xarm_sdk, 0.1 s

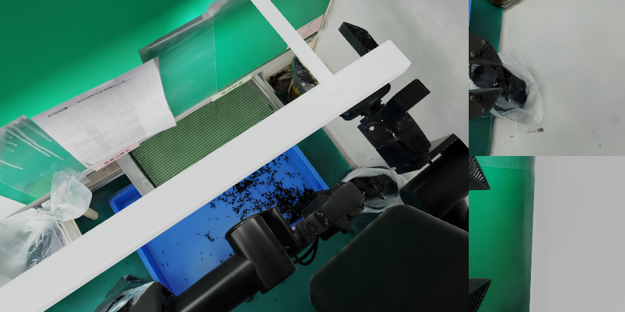R 438 -223 610, 99 6 14, 5 -100 5, 103. L 181 -218 295, 4 -79 -61, -100 -6 1, 31. Camera 172 120 1214, 25 -17 -95, -56 -83 0
right.set_servo_cartesian([437.8, -223.2, 609.5, 19.9, -81.7, 163.1])
right.set_gripper_position(850)
left.set_servo_cartesian([181.3, -218.2, 295.0, 179.2, -52.6, -86.2])
left.set_gripper_position(252)

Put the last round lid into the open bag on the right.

right.set_servo_cartesian([437.8, -223.2, 609.5, 20.1, -81.8, 162.9])
left.set_servo_cartesian([168.3, -273.7, 268.1, 180.0, -53.0, -90.7])
left.set_gripper_position(206)
